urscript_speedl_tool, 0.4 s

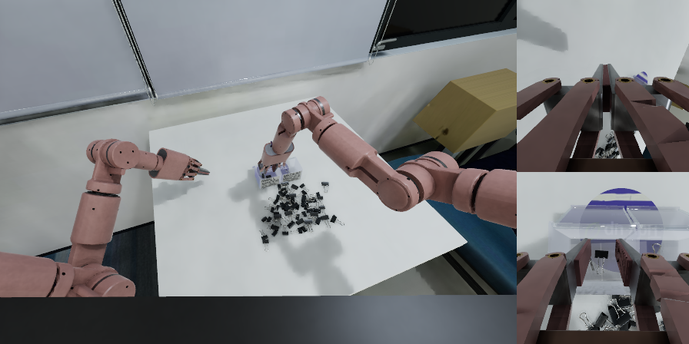R 37 611 547, -11 92 38, 96 -1 29, 28. L -189 581 510, 46 74 48, 52 -67 53, 0. Base. Camera 658, 0 75 66, 100 1 0

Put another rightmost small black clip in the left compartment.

speedl(in_tool([0.011, -0.003, -0.041, 0.00, 0.01, 0.00]), a=5) # right
rq_move(168) # right
speedl(in_tool([0.000, 0.000, 0.000, 0.00, 0.00, 0.00]), a=5) # left
rq_move(255) # left
set_base([0.000, 0.000, 0.000])
